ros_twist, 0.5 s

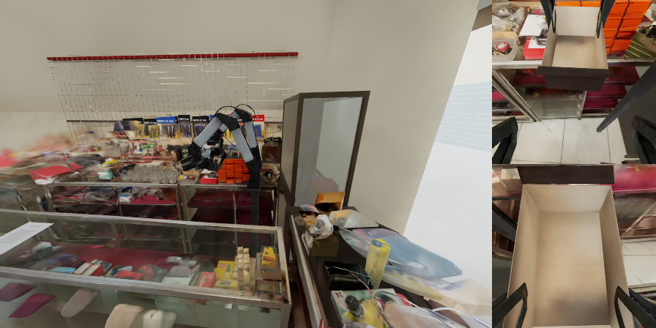R 303 -79 288, 3 63 -78, 100 -5 0, 77. L 306 89 306, 1 -86 -51, -100 -2 2, 98. Camera -60 1127 671, 11 -94 -31, -99 -11 -1

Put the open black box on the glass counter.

right_twist: {linear: {x: -0.001, y: 0.000, z: -0.001}, angular: {x: 0.00, y: -0.01, z: 0.01}}
right_gripper: {position: 0.073}
left_twist: {linear: {x: 0.000, y: 0.000, z: -0.002}, angular: {x: 0.00, y: 0.00, z: 0.00}}
left_gripper: {position: 0.098}
